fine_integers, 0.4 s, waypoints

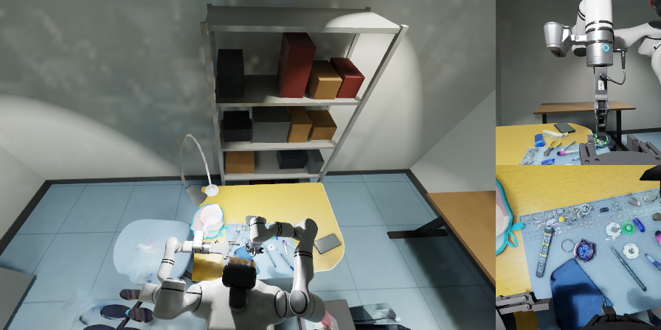R 224 -60 155, 0 0 -100, -8 -100 0, 0. L 225 29 171, 0 -100 -1, -100 0 0, 54. Camera -66 -17 1199, 64 2 -77, 6 -100 3
22383,-5992,15548,31370,-1320,14,34,22482,2892,17076,12106,-12168,12075,5367

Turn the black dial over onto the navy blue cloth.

22400,-5942,18280,31418,-305,24,0,22403,-779,17125,12158,-12120,12121,5308
